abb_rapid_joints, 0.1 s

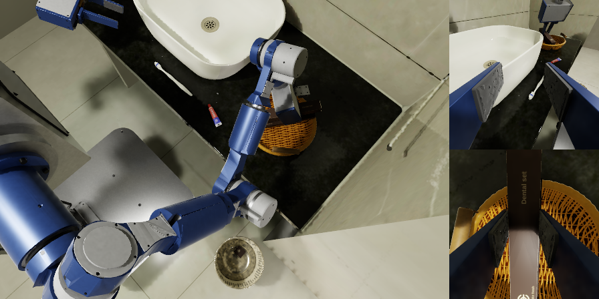R joints -49 80 70 -87 1 107 50, 622 -335 76, 34 -27 -90, -61 -79 0, 30. L joints -73 -71 106 -150 -41 61 22, 432 184 180, 54 -77 -34, -82 -58 0, 45. Torso joints 490. Base. Camera 216 -459 820, 23 23 -95, 71 -71 0
T_ROB_R: MoveAbsJ [-49.3,79.9,70.2,-86.7,0.8,106.9,50.4], vmax, fine, tool0;
T_ROB_R: g_MoveTo 29.7;
T_ROB_L: MoveAbsJ [-72.7,-71.3,106.4,-150.1,-41.0,60.9,21.7], vmax, fine, tool0;
T_ROB_L: g_MoveTo 45.1;
Set_torso [489.5];
Set_base [0.0,0.0,0.0];

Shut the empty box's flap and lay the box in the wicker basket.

T_ROB_R: MoveAbsJ [-49.8,79.9,70.1,-86.5,0.8,106.3,50.5], vmax, fine, tool0;
T_ROB_R: g_MoveTo 0.0;
T_ROB_L: MoveAbsJ [-72.7,-71.3,106.5,-150.1,-41.0,60.9,21.6], vmax, fine, tool0;
T_ROB_L: g_MoveTo 45.0;
